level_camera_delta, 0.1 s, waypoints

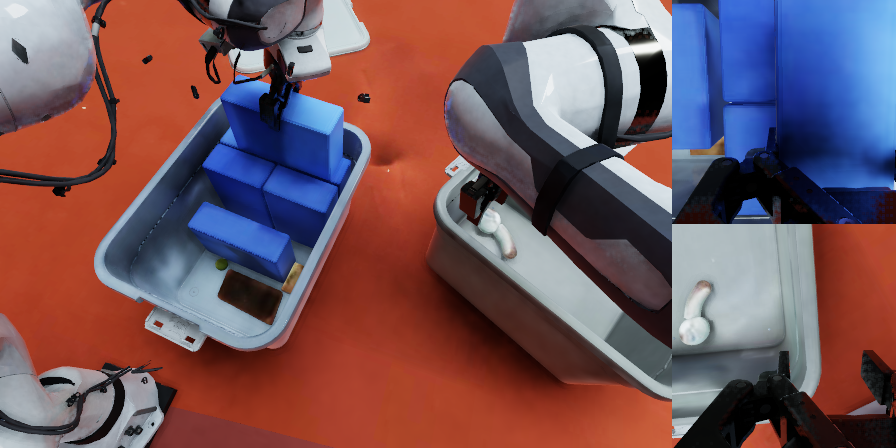R 236 484 280, 10 98 -14, -77 -1 -63, 56. L -100 506 500, -19 98 8, 39 0 92, 71. Camera 855, 0 89 46, 100 0 0

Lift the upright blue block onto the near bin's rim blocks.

R501501501501501500501 L503500499500501500517
